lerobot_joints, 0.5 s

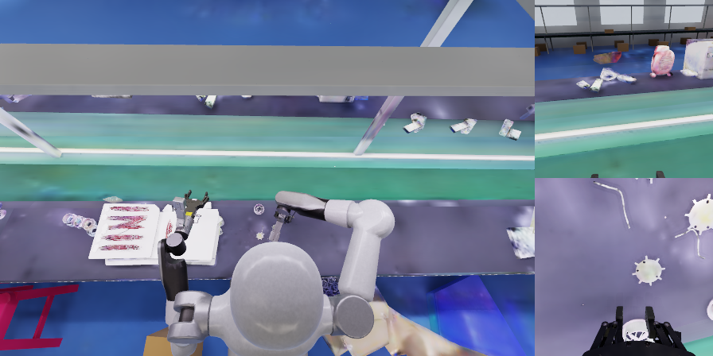R joints 100 21 -127 -90 9 -2 56, 396 -79 55, 1 -1 -100, 39 92 -1, 27. L joints 14 19 -20 -125 -20 41 -16, 467 321 228, 95 -13 -28, -13 -99 0, 69. Camera 54 23 1224, 45 -2 -89, 0 -100 2
{"right_j1.pos": 100.3, "right_j2.pos": 21.3, "right_j3.pos": -127.1, "right_j4.pos": -89.8, "right_j5.pos": 8.6, "right_j6.pos": -2.3, "right_j7.pos": 56.5, "right_grip.pos": 39, "left_j1.pos": 13.7, "left_j2.pos": 19.2, "left_j3.pos": -19.5, "left_j4.pos": -125.3, "left_j5.pos": -20.3, "left_j6.pos": 40.9, "left_j7.pos": -15.9, "left_grip.pos": 100}

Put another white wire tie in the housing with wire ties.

{"right_j1.pos": 100.6, "right_j2.pos": 21.5, "right_j3.pos": -127.8, "right_j4.pos": -103.6, "right_j5.pos": 1.2, "right_j6.pos": -0.3, "right_j7.pos": 54.4, "right_grip.pos": 40, "left_j1.pos": 13.7, "left_j2.pos": 19.2, "left_j3.pos": -19.5, "left_j4.pos": -125.3, "left_j5.pos": -20.3, "left_j6.pos": 40.9, "left_j7.pos": -15.9, "left_grip.pos": 100}
